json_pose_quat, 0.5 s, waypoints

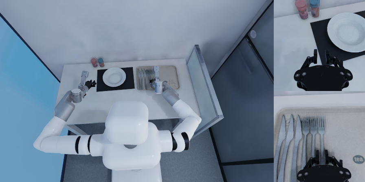R 596 -195 29, 70 1 -71, 3 -100 0, 15. L 533 323 130, 80 -17 -58, -20 -98 0, 20. Camera -121 -30 1165, 47 -1 -88, -3 -100 -1
{"right": {"position": [0.596, -0.195, 0.029], "rotation": [0.003, -0.924, -0.013, -0.381], "gripper": 0.015}, "left": {"position": [0.533, 0.323, 0.130], "rotation": [0.046, 0.883, -0.091, 0.457], "gripper": 0.020}}

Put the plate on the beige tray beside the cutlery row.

{"right": {"position": [0.587, -0.160, 0.079], "rotation": [-0.067, -0.872, -0.199, -0.442], "gripper": 0.014}}
